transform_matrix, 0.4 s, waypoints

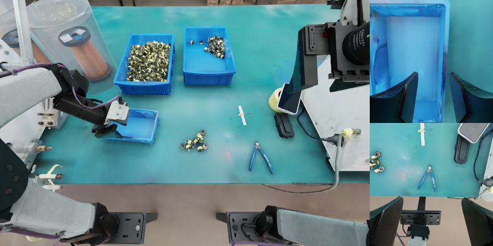R 277 -273 307, 47 -1 -88, 2 -100 2, 87. L 291 223 80, -2 -62 -79, -100 8 -4, 47. Camera 51 -3 550, 49 1 -87, 0 -100 -1
right matrix: 0.881 0.016 0.473 0.277 0.023 -1.000 -0.008 -0.273 0.473 0.018 -0.881 0.307; gripper: 0.087
left matrix: -0.094 -0.995 -0.017 0.291 -0.782 0.084 -0.617 0.223 0.616 -0.044 -0.787 0.080; gripper: 0.047

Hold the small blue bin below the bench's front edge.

left matrix: -0.075 -0.993 -0.086 0.276 -0.742 0.113 -0.660 0.211 0.666 0.015 -0.746 0.081; gripper: 0.046
